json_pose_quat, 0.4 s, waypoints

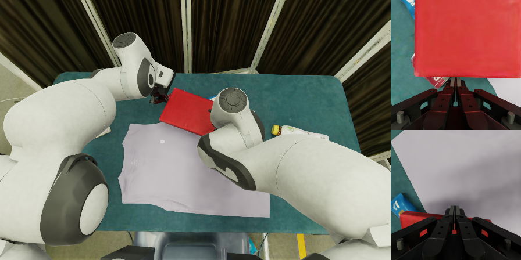R 564 -78 103, 21 0 -98, -93 30 -20, 1. L 673 149 108, 3 -21 -98, -95 29 -9, 1. Camera 231 -1 868, 38 2 -93, 7 -100 1
{"right": {"position": [0.564, -0.078, 0.103], "rotation": [0.084, -0.588, 0.802, -0.061], "gripper": 0.001}, "left": {"position": [0.673, 0.149, 0.108], "rotation": [0.050, 0.590, -0.800, 0.096], "gripper": 0.001}}

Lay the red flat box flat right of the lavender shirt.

{"right": {"position": [0.538, -0.105, 0.121], "rotation": [0.126, -0.594, 0.793, -0.045], "gripper": 0.000}, "left": {"position": [0.624, 0.073, 0.109], "rotation": [0.047, 0.599, -0.795, 0.085], "gripper": 0.000}}
